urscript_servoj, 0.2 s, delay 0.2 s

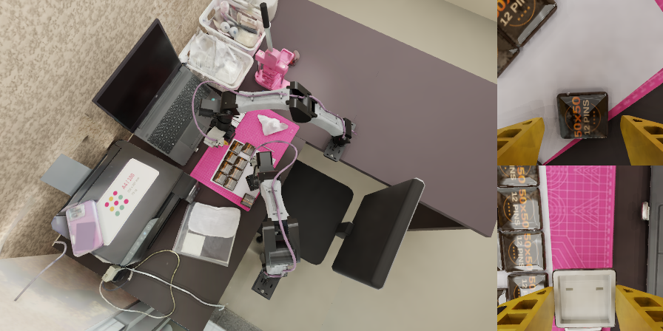R joints 25 139 123 -62 -18 -64, 448 -40 67, 5 37 -93, 100 1 6, 48. L joints -54 104 63 -36 -3 -15, 217 19 35, 18 -15 -97, -63 -77 1, 67. Camera 145 247 1147, 13 -22 -97, -87 -49 0
servoj([0.4438, 2.4205, 2.1456, -1.0796, -0.3169, -1.1163]) # right
rq_move(126) # right
servoj([-0.9504, 1.8148, 1.0965, -0.6199, -0.0575, -0.2633]) # left
rq_move(74) # left

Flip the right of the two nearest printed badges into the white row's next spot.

servoj([0.4566, 2.5560, 2.2558, -1.0967, -0.3068, -1.0799]) # right
rq_move(153) # right
servoj([-0.9566, 1.8429, 1.1144, -0.6182, -0.0600, -0.2783]) # left
rq_move(76) # left
